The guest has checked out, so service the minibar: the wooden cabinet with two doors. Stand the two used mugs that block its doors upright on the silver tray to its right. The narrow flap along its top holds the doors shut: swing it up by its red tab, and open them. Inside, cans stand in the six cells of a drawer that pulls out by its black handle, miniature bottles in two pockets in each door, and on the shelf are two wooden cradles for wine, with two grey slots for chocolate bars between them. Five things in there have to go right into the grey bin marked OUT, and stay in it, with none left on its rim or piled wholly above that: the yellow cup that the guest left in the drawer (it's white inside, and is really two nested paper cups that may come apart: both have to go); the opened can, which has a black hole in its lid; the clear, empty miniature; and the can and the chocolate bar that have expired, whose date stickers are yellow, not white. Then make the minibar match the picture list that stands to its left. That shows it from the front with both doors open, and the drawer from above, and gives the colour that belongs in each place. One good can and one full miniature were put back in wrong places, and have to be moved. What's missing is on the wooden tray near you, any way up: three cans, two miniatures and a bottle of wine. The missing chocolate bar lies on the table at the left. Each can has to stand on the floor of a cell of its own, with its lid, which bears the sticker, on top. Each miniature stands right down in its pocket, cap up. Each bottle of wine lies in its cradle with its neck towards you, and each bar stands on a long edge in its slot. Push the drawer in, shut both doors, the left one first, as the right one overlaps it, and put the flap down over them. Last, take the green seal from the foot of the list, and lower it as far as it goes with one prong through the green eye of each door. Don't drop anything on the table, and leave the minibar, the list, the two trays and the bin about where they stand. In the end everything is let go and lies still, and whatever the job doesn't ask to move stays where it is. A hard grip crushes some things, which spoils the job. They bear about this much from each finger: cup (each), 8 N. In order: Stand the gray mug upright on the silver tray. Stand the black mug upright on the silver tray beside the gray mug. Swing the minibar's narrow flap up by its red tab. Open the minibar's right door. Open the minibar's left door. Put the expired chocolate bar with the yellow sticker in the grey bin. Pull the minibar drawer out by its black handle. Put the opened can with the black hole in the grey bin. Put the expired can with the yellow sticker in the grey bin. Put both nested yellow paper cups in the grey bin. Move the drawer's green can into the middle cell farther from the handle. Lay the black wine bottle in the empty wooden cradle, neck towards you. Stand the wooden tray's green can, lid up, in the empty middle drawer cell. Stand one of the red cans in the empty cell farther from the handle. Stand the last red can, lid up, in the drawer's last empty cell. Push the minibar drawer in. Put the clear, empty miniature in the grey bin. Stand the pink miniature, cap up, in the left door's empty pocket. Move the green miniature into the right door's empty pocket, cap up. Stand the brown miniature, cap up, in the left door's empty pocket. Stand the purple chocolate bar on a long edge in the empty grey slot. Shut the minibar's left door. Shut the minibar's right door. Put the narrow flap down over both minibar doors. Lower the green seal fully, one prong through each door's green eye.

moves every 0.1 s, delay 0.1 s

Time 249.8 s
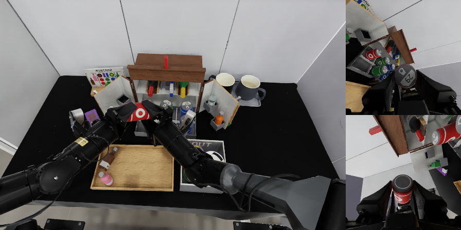C555 R477600331433491574472595486050 L471596326550518585534406500050

L500499500500500499495
L500499500500500500495
L500500500500500500506
hold
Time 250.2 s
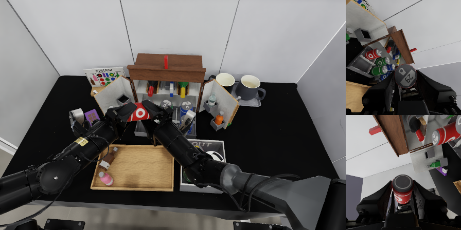C555 R477600331433491574472595486050 L471596326550518585534406500050

hold
R500500500500500500521
R500500500500500500521
R500501500500500499513
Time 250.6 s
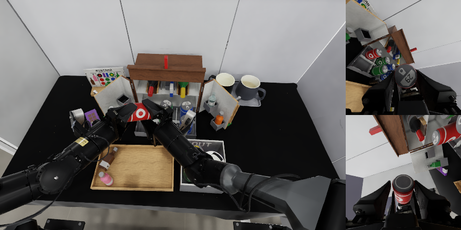C555 R477600331433490574472595487062 L471596326551519584535406500050

L498497501
L498497501
L499497501
L499497501
R509503489 L499497501
R519503480500500500500 L499497501
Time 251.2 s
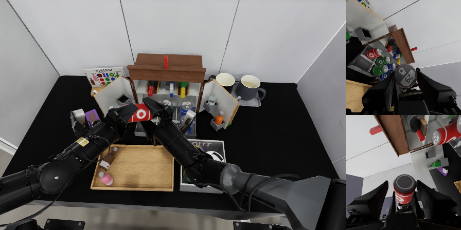C555 R477600330433490574472595487069 L471597325551519584535406501050

R531508478499502497500 L499497501
R538511482499505494500 L499498501
R532509490500505494500 L499498501
R530507502502507489500 L499498501
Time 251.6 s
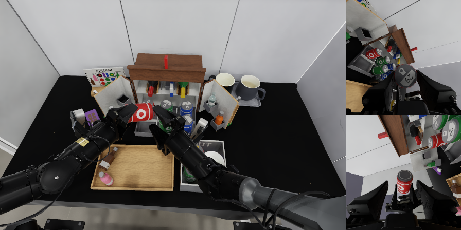C555 R486600323434492575475596488069 L471597326551519584535406501050

R530505512503508484500
R533501519505509479500
R533499521506509477500
R531496520507508477500
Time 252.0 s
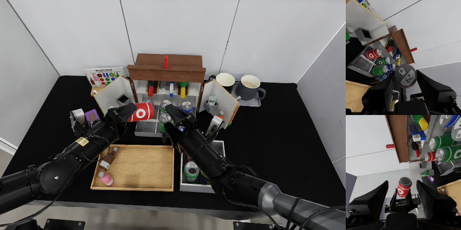C555 R496601326439500579491599494069 L471596326550519584534406500050

R530492519507507477500
R531491518507507477500 L513498497500506502500
R532491517507506476500 L526496494500512504500
R533492515506506476500 L537499490500518508500
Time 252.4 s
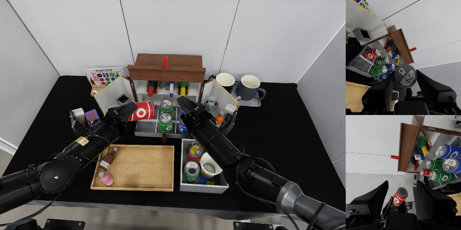C555 R506598332446508584517599501069 L472595326552518583534406498050

R535493513505505476500 L542506487498521512500
R536495511504505476500 L539514487497521516500
R537496510503505476500 L535518488496520518500
R538498508502505476500 L528522490496517519500
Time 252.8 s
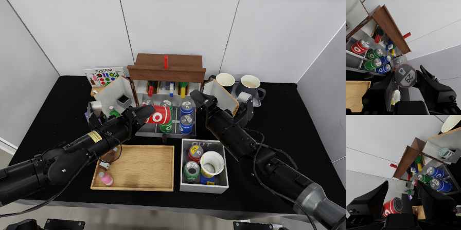C555 R518596335454517587542591505069 L484594323566524571544411489050

R539499507501505476500 L522525492496515521500
R540500504500505475500 L513528495496512522500
R541501503499504475500 L508530497496511524500
R542502500498504475500 L500532501496508525500
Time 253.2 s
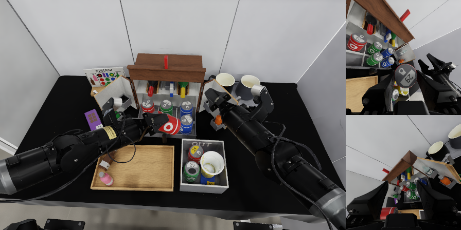C555 R531595337464527589565576503069 L491600321570540559560422482050

R542504499497503475500 L494533505496506526500
R541505496495503477500 L487533508497503526500
R541506494493503477500 L483532510497502526500
R541507491492503477500 L478531514497500526500
